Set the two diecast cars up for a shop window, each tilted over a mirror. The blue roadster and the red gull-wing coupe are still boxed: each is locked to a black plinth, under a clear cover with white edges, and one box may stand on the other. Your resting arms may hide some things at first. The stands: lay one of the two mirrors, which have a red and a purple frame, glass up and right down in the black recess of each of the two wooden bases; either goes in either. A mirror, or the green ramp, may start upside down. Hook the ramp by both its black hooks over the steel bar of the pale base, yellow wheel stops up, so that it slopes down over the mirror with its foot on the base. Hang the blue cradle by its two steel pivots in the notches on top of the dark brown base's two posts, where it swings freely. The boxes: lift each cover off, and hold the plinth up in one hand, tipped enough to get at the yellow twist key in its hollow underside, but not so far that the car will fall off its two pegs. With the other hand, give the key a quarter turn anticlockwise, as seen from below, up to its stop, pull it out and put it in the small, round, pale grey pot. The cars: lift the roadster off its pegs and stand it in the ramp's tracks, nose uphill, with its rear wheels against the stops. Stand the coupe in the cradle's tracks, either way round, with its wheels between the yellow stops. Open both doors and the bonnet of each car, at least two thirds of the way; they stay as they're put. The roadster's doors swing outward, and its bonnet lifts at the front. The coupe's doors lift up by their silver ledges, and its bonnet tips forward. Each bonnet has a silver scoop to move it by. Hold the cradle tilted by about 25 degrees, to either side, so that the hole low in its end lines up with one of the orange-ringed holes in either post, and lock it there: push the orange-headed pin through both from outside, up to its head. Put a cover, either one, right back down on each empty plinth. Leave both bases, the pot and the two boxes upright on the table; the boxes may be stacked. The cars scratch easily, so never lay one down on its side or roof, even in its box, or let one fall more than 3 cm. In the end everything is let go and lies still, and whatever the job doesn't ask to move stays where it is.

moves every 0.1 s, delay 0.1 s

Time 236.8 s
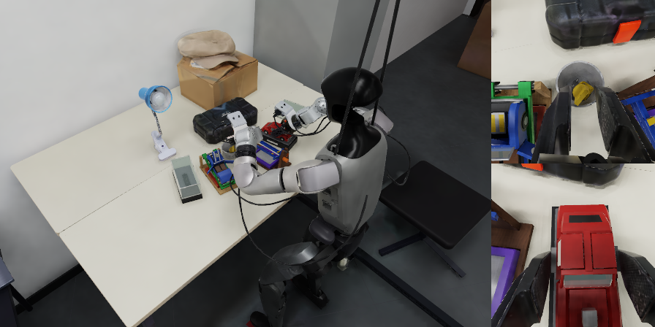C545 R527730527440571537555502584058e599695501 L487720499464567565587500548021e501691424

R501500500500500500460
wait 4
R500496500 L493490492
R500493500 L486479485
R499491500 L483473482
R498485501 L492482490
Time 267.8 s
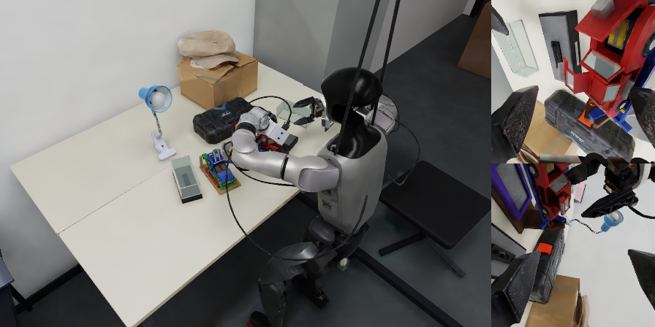C545 R542703515406518472485402485082e615685501 L518713500522583551444554437082e498669429

L500502499
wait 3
L500496499
L501493497500501500500
L501489498
L502485499
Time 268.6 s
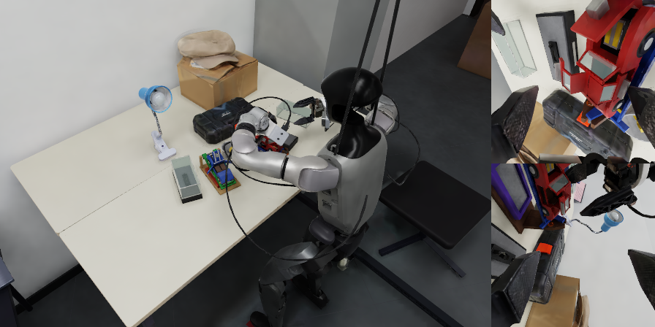C545 R542703515406518472485402485082e615685501 L518713499522583551444553437082e498668429

L502484501
L501484502
L503484503
L503484504
L504486505
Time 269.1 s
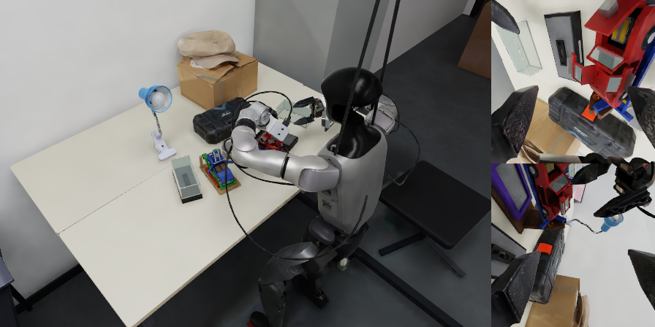C545 R542703515406518472485402485082e615685501 L519708500522583550443553437082e498666429

L506487506
L504490505
L502494503
L500496502
L501496502
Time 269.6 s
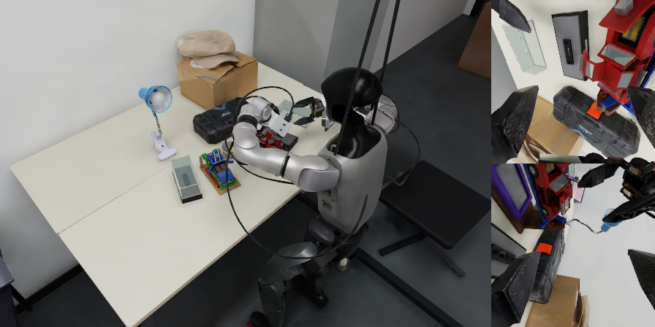C545 R542703515406518472485402485082e615685501 L520705501522584550443553437082e499665431

L501496501
L501496501
L500496501
L500497501
hold
hold
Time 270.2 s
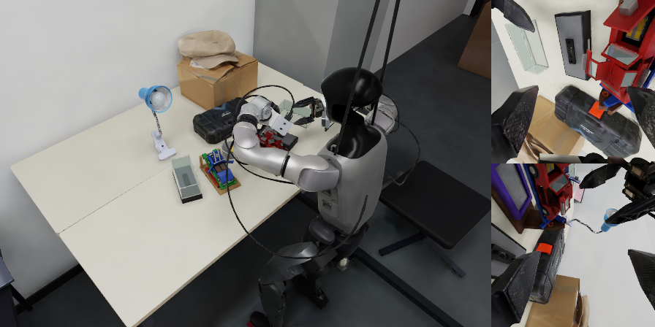C545 R542703515406518472485402485082e615685501 L520704501523583551443554438082e499664430

hold
L497497496
L495494492
L494488488
L495484486
L496494489
